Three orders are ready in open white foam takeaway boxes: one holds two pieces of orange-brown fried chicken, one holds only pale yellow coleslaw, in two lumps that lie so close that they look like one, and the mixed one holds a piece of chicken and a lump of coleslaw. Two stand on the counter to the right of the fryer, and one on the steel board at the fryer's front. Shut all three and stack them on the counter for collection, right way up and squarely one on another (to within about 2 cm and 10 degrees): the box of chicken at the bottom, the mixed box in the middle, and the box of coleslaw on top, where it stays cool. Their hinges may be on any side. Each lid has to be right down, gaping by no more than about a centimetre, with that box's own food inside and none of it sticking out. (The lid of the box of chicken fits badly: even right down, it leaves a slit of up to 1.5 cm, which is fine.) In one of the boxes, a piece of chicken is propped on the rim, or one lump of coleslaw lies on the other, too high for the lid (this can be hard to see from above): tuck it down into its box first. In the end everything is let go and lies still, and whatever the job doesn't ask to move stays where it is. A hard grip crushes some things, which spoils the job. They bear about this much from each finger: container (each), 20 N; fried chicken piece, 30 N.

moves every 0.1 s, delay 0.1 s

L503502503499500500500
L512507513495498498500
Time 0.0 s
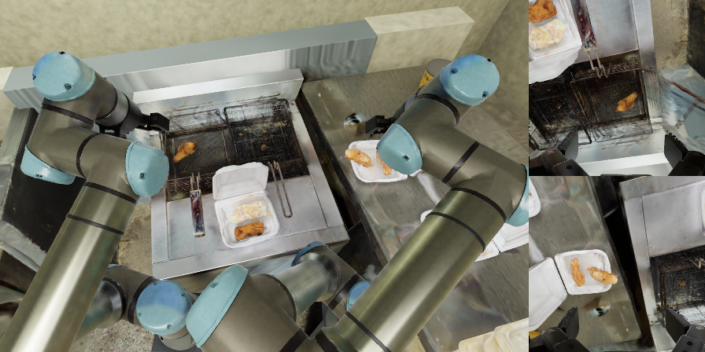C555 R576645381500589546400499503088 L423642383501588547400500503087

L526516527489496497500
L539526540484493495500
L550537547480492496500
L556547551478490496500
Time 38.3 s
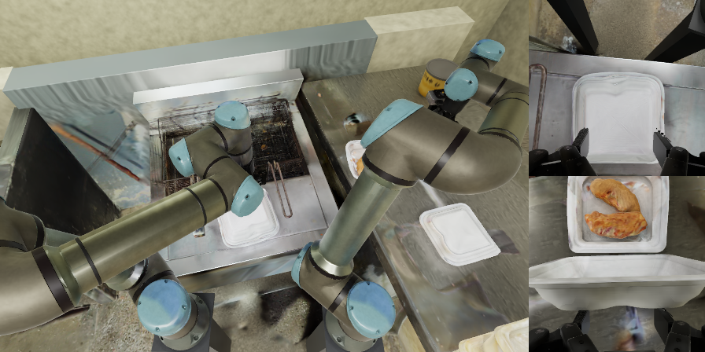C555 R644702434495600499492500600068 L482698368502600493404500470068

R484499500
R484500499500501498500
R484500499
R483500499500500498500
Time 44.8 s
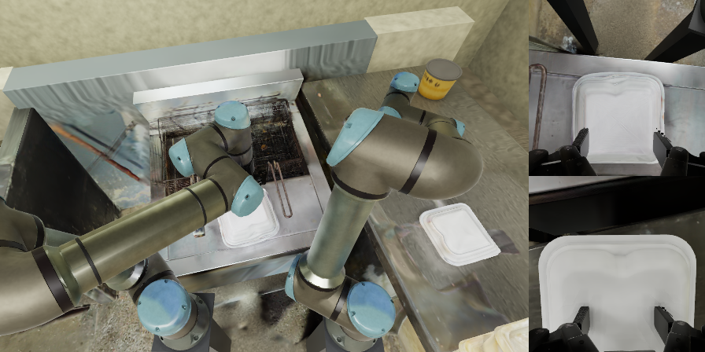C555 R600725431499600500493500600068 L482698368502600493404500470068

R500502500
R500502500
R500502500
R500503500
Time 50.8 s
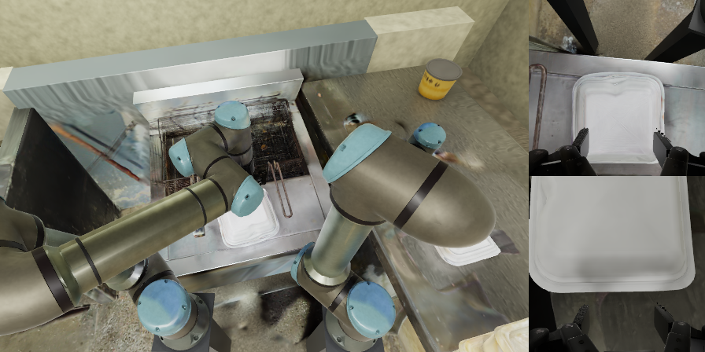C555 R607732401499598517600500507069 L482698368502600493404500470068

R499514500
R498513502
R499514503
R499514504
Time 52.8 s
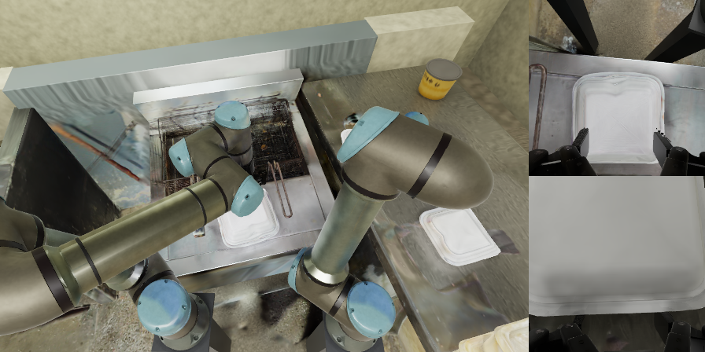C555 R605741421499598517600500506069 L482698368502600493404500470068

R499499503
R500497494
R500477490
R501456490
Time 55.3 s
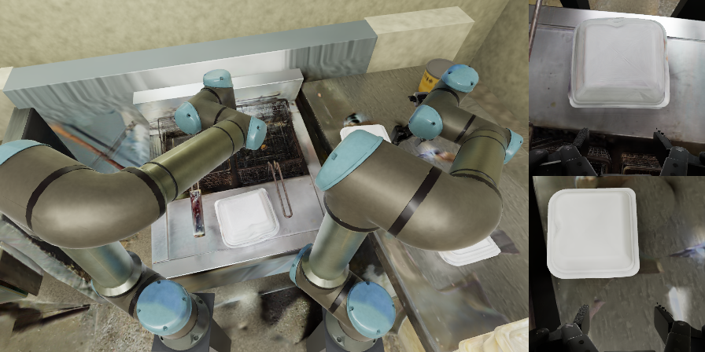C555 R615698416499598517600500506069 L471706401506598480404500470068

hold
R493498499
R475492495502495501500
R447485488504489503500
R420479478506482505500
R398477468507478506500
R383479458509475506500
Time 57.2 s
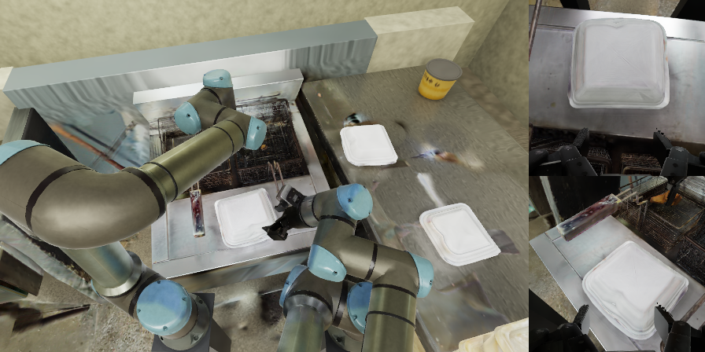C555 R501699349445579528545500589069 L471706401506598480404500470068

hold
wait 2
R497504499498503497500 L501504500
R494507498496506494500 L501508500
R492510497494508492500 L501511499
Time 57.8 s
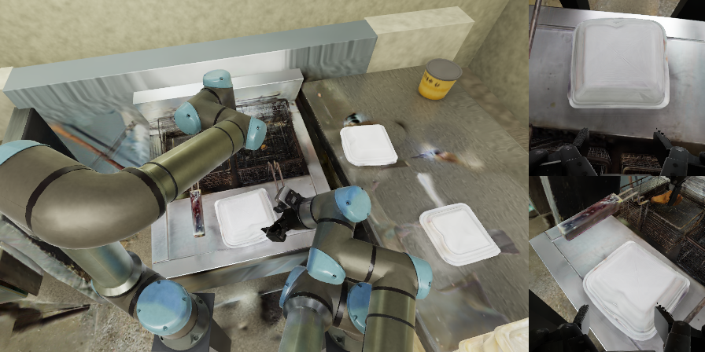C555 R500700348447580528547499589069 L471707401506598480404500470068

R493511497494508493500 L501512499499500500500
R492513497495508493500 L501512499
R492514497495509494500 L502512499
R491515497495509494500 L501512499
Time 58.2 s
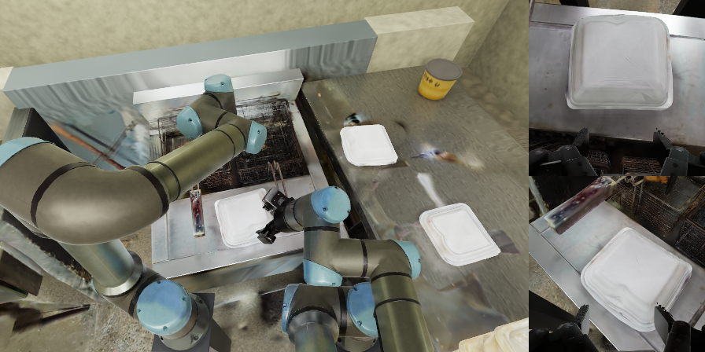C555 R498703347456585528554500584069 L472710400506598480404500470068

R493513497495508495500 L501511499
R493514497496507496500 L501511499499500500500
R493513498497507497500 L501511499
R492515498497508497500 L501512499
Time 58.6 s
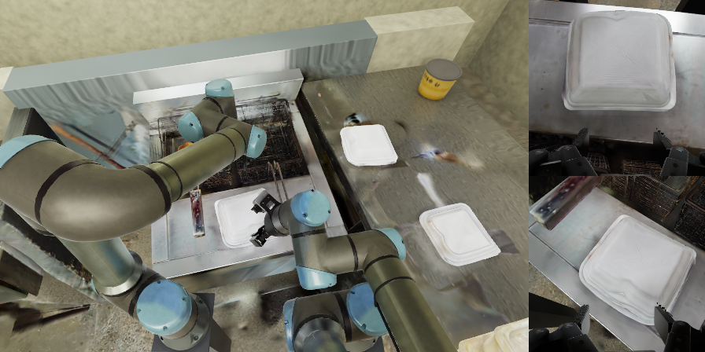C555 R495708345465590528562500578069 L472714400506598479404500470068

R492515497497508497500 L501512499
R493515497497508497500 L501511499
R493515498498508498500 L502511499499500500500
R493515498498508499500 L501511499
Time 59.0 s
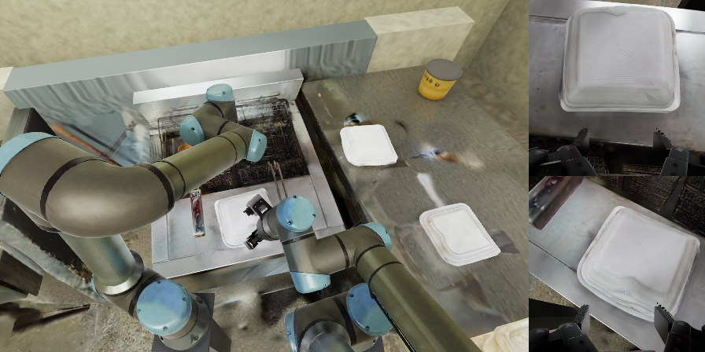C555 R492713345472592528571500571069 L472718400507598479404500470068

R492516497499508499500 L501512499
R495510498499505499500 L501508499
R498512498500506500500 L501508499
R501513500500507501500 L501509499499500500500
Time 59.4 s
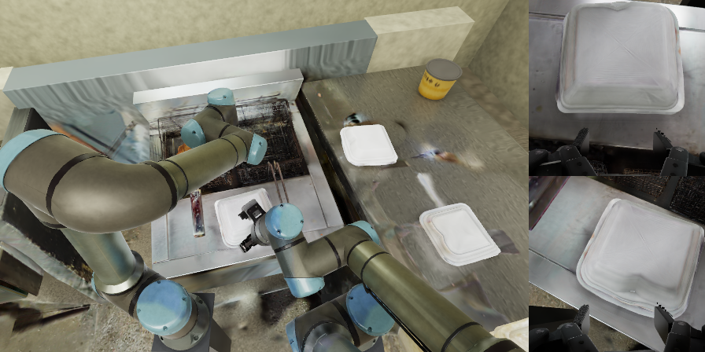C555 R489718344475592530576500565069 L472721399507597478404500470068

R501518499501509501500 L501512499
R501516499500507500500 L501511500
R501516499501507500500 L500511500
R500516499502508501500 L500511499
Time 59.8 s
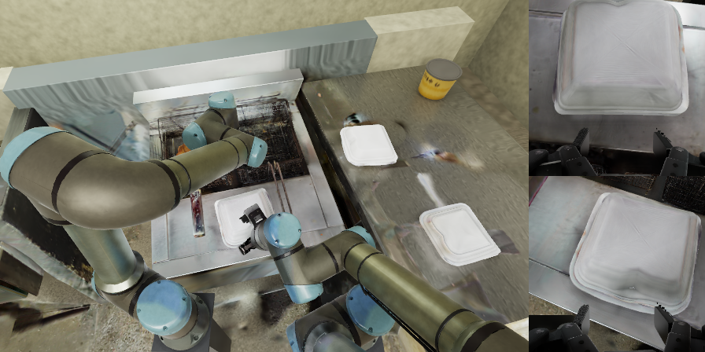C555 R490723343477592533582500557069 L472725399507597477404500470068

R500518499503509501500 L500512499499500500500
R501517499502508501500 L501511499
R501517499502508501500 L501512499
R501516499503508502500 L501511499
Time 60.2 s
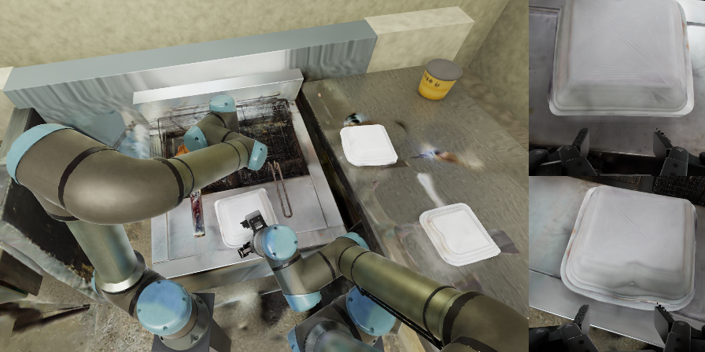C555 R490728343479590538587500549069 L472729399507597477404500470068

R500518499504508502500 L501512499
R501517499504508502500 L501511499499500500500
R501518499504508501500 L501511499
R501517499505508501500 L501511499
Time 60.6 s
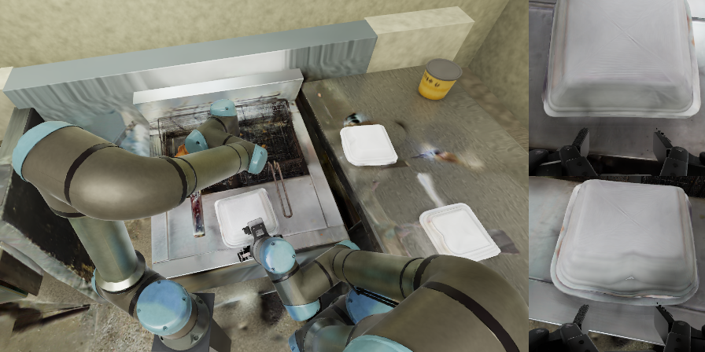C555 R490734343480587544592500540069 L473732398507597476404500470068

R501518499505508501500 L500511499
R501518498505508501500 L500512499499500499500
R501512499503505501500 L501508500
R500510501 L501510499
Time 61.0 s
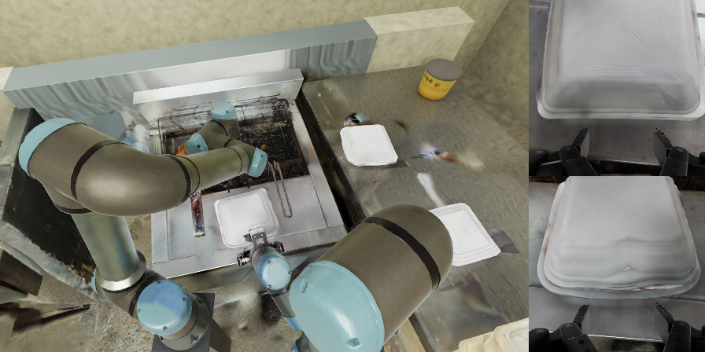C555 R490740343483584552595500531069 L473736398508597475404500470068

R500508504 L501513498
R499512504 L501517497
R499512505501500500500 L501518497
R499512505 L501517497
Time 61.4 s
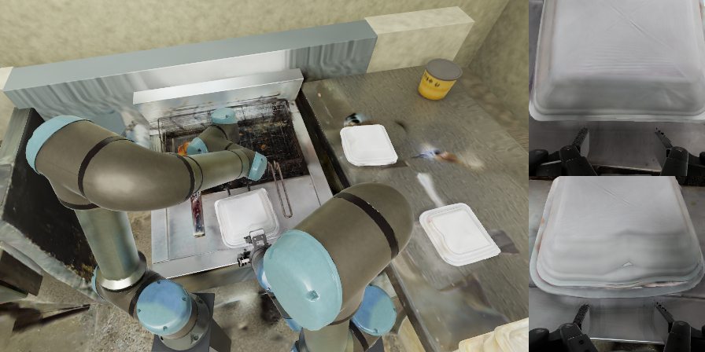C555 R490743344483584552595500530069 L473740397508597475404500470068

R500508503 L501512498
R499505507 L503508494496500500500
R497504511 L504506489492500498500
R497504512 L504505490492500498500
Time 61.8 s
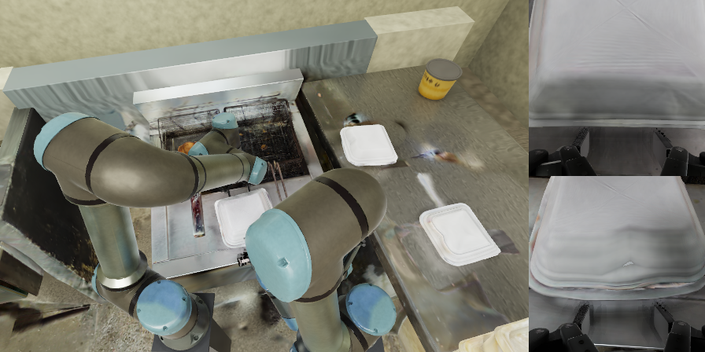C555 R489745345483583553595500530069 L473744396508596473404500470068

R498503509 L503502492492500498500
R498501507 L503499493491500498500
R499501505 L502499494492500498500
R499501503 L501500498496500499500
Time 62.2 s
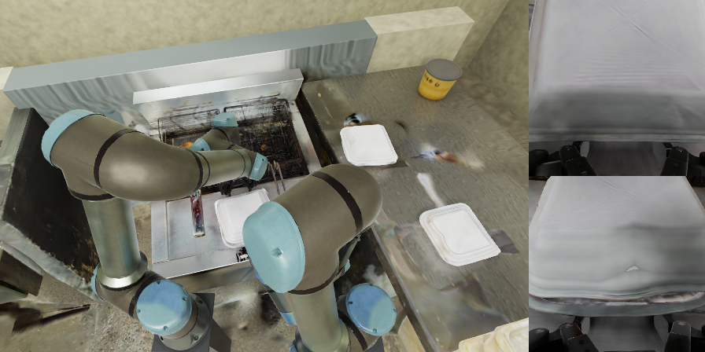C555 R488746349483583553595500530069 L474745392511592462404500470068

R500497501 L501496500497500499500
R500493501 L501492499495500498500
R494478501505503501500 L500482497489502497500
R489468501509505502500 L498476496485505497500
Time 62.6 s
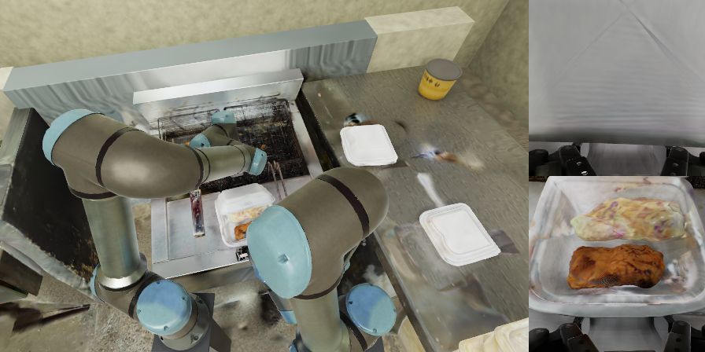C555 R488745349484583553595500530069 L474743391513589457404500471068

R484455501513507503500 L497463495482507496500
R485451501512507503500 L497455495482507496500
R487445501510505502500 L498448497489505497500
R490444501508504502500 L498446499496504499500
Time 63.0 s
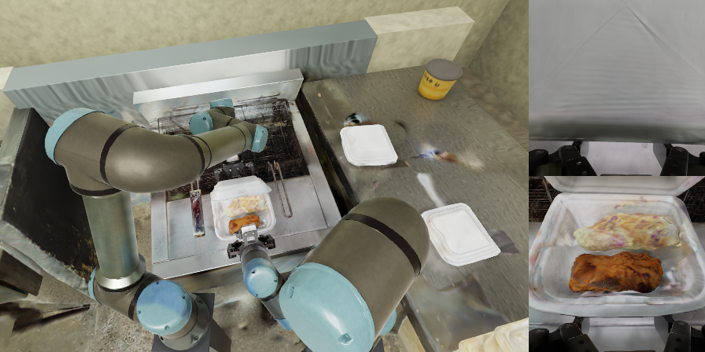C555 R483730349485575565598500522069 L473729389514578438402500478068

R495463501504502501500 L499465500
R497483501 L500484501
hold
hold
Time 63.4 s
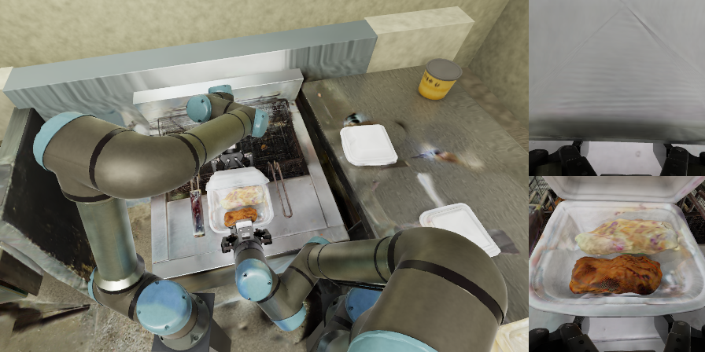C555 R481718349486571569598500520069 L473718389513577437402500480068

hold
R501483501 L501484501
R502467502 L502468501
R505453504501499500500 L503454503500498500500
R507455505501498500500 L505454504
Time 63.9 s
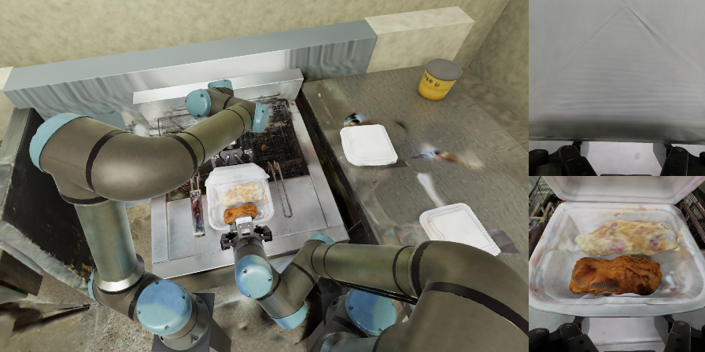C555 R482711349486571569598500520069 L473711389512577437402500481068

R523459513501493500500 L514458511500493500500
R537463520500489500500 L523462518500489500500
R549466526500487500500 L530465522500486500500
R548466526500487500500 L530466521500486500500
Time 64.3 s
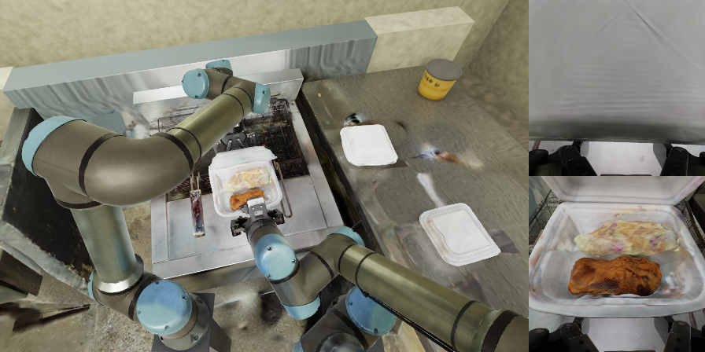C555 R491696355480571568596500529069 L479697394518576438404500471068

R548466527500487500500 L530466521500487500500
R548465527500486500500 L531466520500487500500
R547464528501487500500 L531466520500487500500
R547464528501487500500 L530466519500486500500
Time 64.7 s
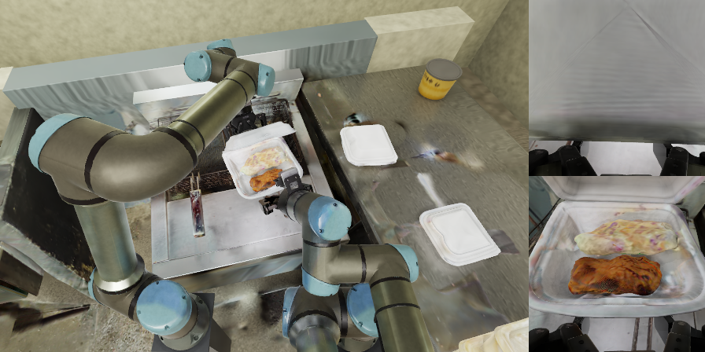C555 R507684365469571563590500545069 L489685402528577442410500456068

R547465529501487500500 L531466519500486500500
R548465529500486500500 L531465519500486500500
R547467530500486501500 L532465519500487500500
R547467530500487501500 L531466519500487500500
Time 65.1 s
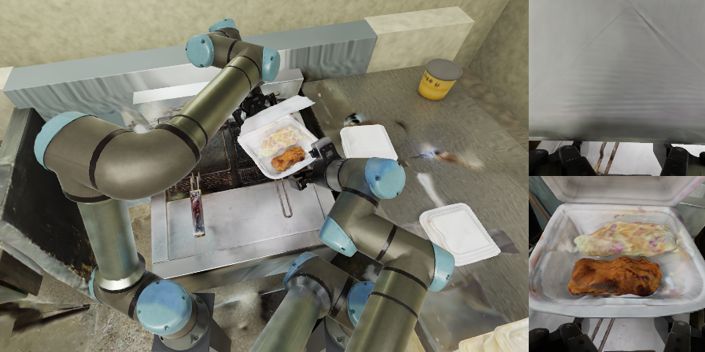C555 R524672376459571557581499559069 L500672409538577448419500441068

R547467530500487501500 L532466518500487500500
R547467530500487500500 L532466518500486500500
R547467531500486500500 L533465517500486500500
R546467531500487500500 L533466517500486500500
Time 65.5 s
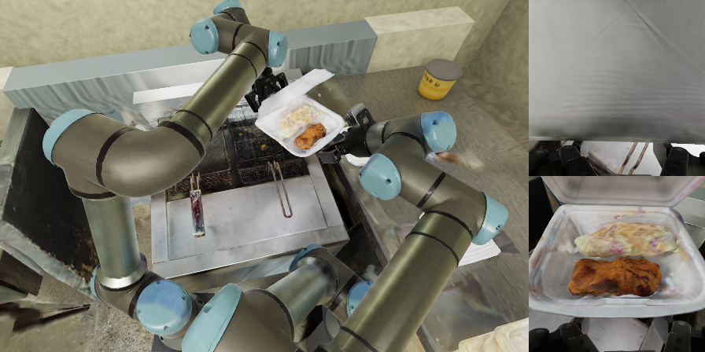C555 R540659387449571550570500572069 L511660416546577455430499428068

R534483523499490500500 L525481512500490500500
R521499515499494500500 L516497508500494500500
R511512508499496500500 L509510504500497500500
R511510508500497500500 L509511504500497500500
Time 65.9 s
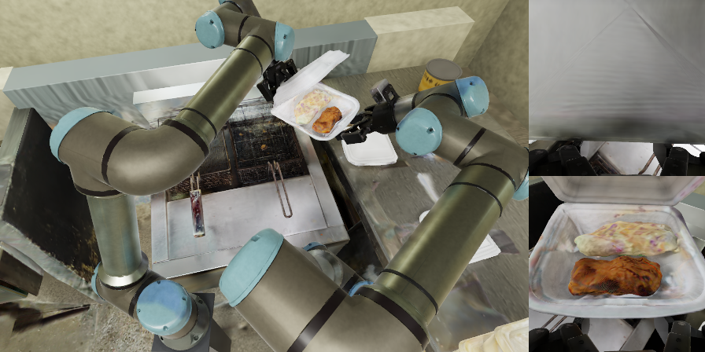C555 R551654395444571543561500579069 L518654420550577461439500421068

R512510508500497500500 L509510503500497500500
R512510508500497500500 L509509504500497500500
R512510509500496500500 L508510504499497500500
R510509507 L507508503499497500500
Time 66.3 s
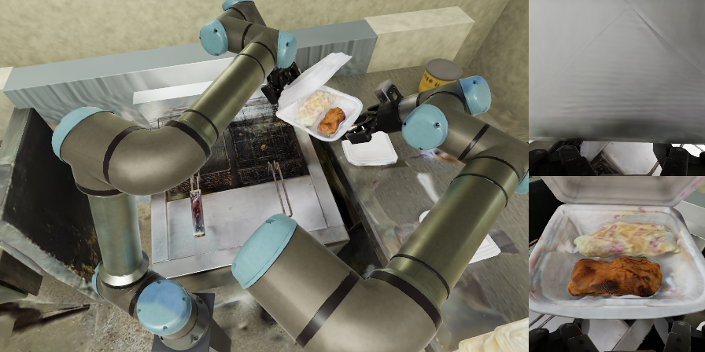C555 R554657398443571541558500581069 L521658422552577463442500419068

R510508507500497501500 L507508503499497500500
R510509507 L508508503500497500500
R512510508500497501500 L509509504500497499500
R512511508500497500500 L509511503500497500500
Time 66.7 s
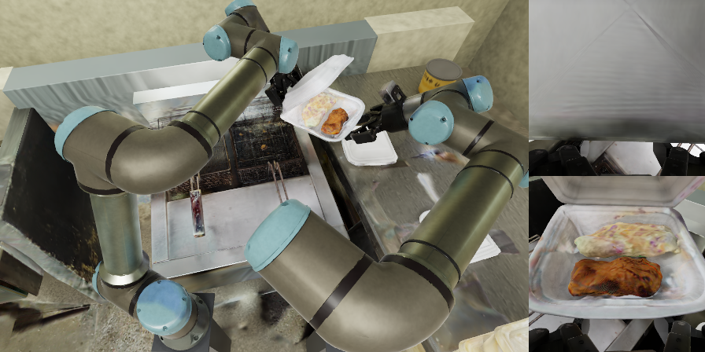C555 R558660400441571539555500583069 L524661423553577464445500417068

R512511508500496500500 L509510503500496500500
R511511508499496500500 L509510503500496500500
R511510509500496500500 L508510504500496500500
R509508507 L506507503
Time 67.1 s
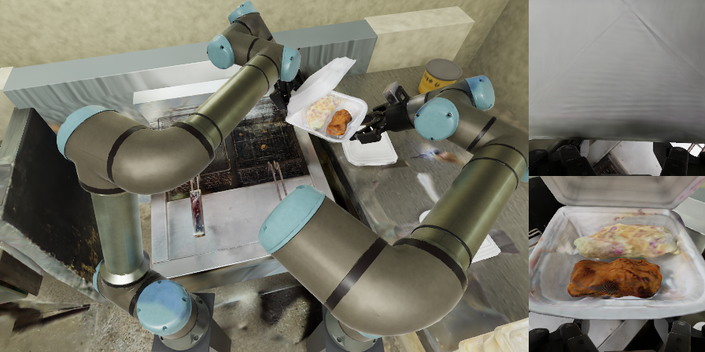C555 R562664403439571537551500586069 L527664424555577467449500414068

R509509506500498500500 L507508503500498500500
R510509507499498500500 L508509503500498500500
R512511508499497500500 L509510504500497500500
R512510509500496500500 L509510503499496500500
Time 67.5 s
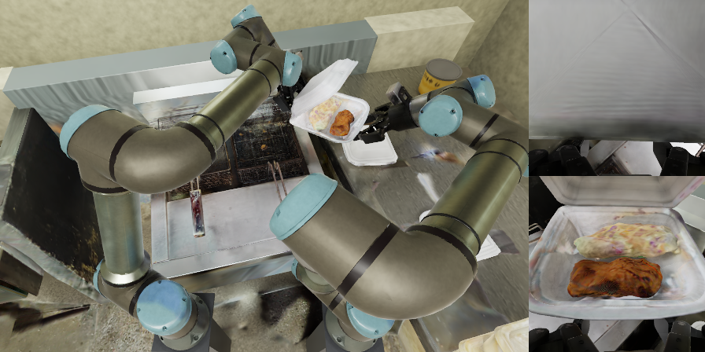C555 R565667406438571535549500587069 L529667426556577469451500413068

R511511508500496500500 L509511503500496500500
R511511508500496500500 L509511503500496500500
R511511508500497501500 L509510504500497500500
R511510508500497500500 L508509504499497500500
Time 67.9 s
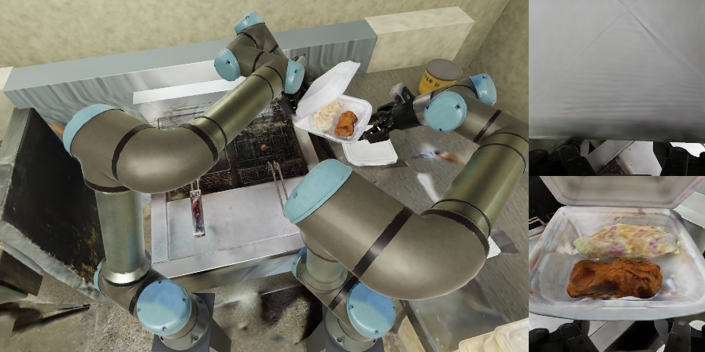C555 R569670409437571532545500589069 L532670427558577471455500411068

R511510508500497500500 L508510504499497500500
R511510508499497500500 L509510503500497500500
R511511509500496501500 L509511503500497500500
R511511508500496501500 L509510503500497500500
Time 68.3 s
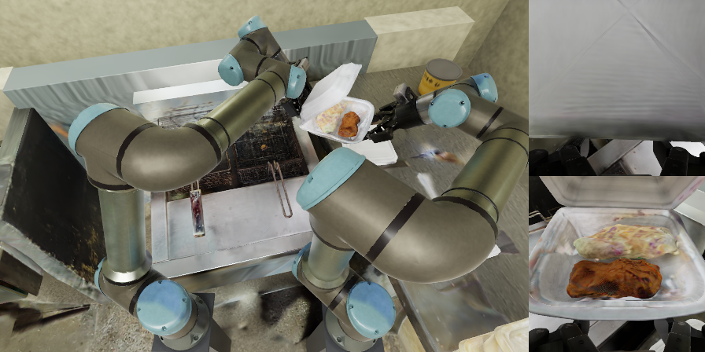C555 R572673412436571529541500591069 L535674429559576473459500409068

R511512508500496500500 L509511504500496500500
R511511508499497500500 L509510504500496500500
R511512509499497500500 L509511504500496501500
R510510508500497500500 L508510503
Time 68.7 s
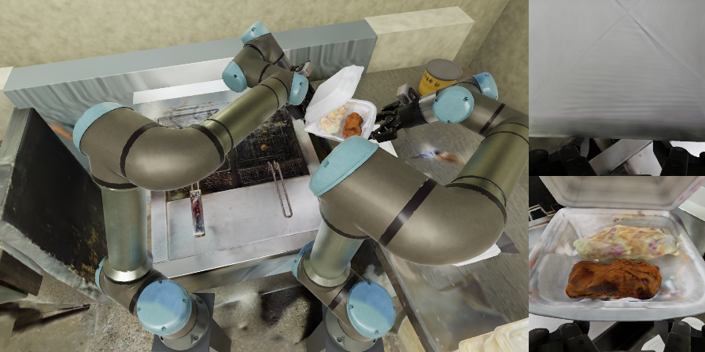C555 R576677415434571526537500593069 L538677430560576476463500407068

R510511508500497500500 L509510503500497500500
R510510508500497500500 L509510503500497500500
R511512509500496500500 L509510503500496500500
R511511508500496500500 L509511503499497500500
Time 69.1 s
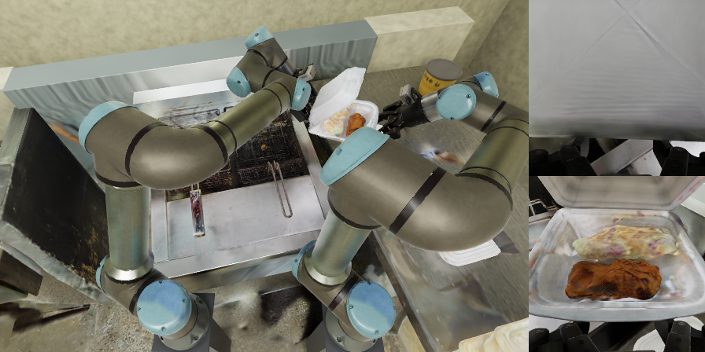C555 R580680418434571524534500594069 L541680431560577479466500406068

R511512508499496501500 L509511503499497500500
R511511508499497501500 L510511504500497500500
R511512509499497500500 L510510504500496500500
R509511508500497500500 L508510503500496500500
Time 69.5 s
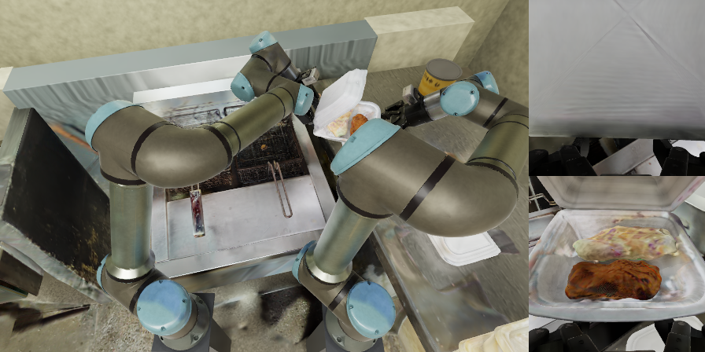C555 R583683421432571521530500595069 L544684433561577481470500405068

R509511508500497500500 L508510503499497500500
R510511507500496501500 L509510503500497500500
R511511508500496500500 L510510504500497500500
R511512508500496500500 L510509504500496500500
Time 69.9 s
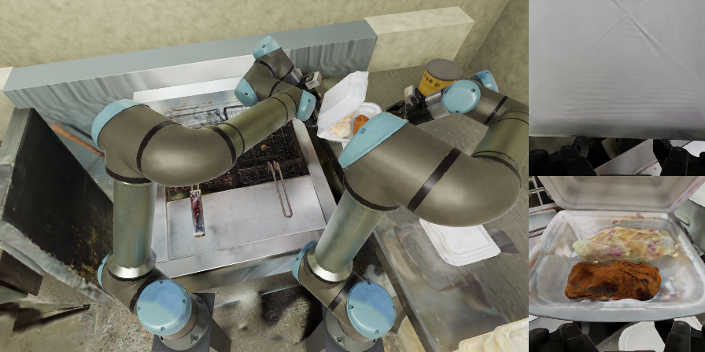C555 R586686423432571519527500596069 L547687434562576482473499404068

R510512509500497500500 L509511503500497501500
R510512509499497500500 L510511503500496500500
R510511509499497501500 L510511503500497500500
R509511507499497501500 L509510503500497500500
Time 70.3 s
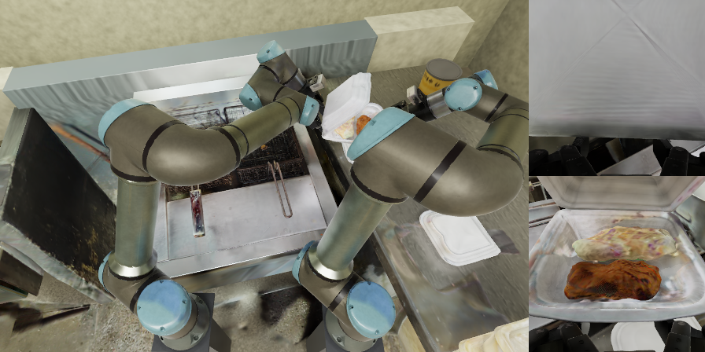C555 R590690426431571516522499597069 L550690435562577486478500403068

R509511507500496501500 L508510503500497500500
R510511507500496500500 L509508504500496500500
R511512509500496500500 L509511503499496500500
R510512509500497500500 L510511503500497500500
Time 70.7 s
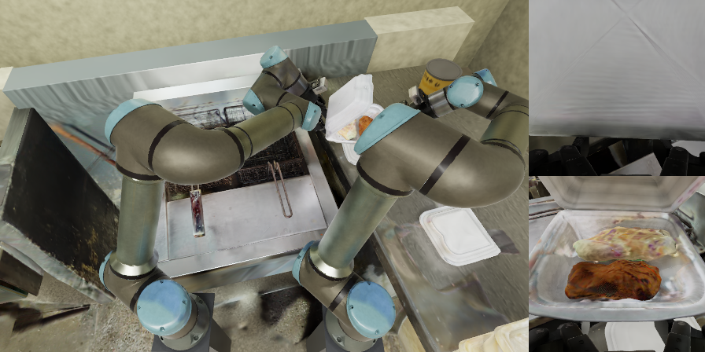C555 R594693430430571513518500598069 L553694437563577489482500402068

R510512509500497500500 L510510504500497500500
R510512508499497500500 L510510504500497500500
R510512508499496500500 L510510503500496500500
R509511507499497501500 L509508503500497500500
